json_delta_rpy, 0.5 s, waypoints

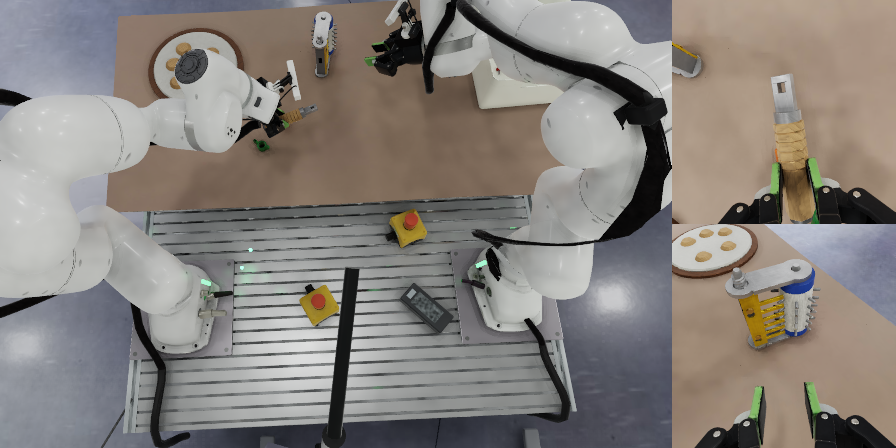R 512 -108 99, 37 70 -62, 88 -47 -1, 40. L 363 130 71, 19 -35 -92, -95 -30 -8, 29. Camera -219 21 1083, 29 -1 -96, -6 -100 -1

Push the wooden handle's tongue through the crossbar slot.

{"right": {"position": {"x": 0.1, "y": 0.0, "z": -0.1}}, "left": {"position": {"x": 14.4, "y": -30.3, "z": 2.4}, "rotation": {"roll": -15.4, "pitch": 23.7, "yaw": 15.0}, "grip": 0.00}}
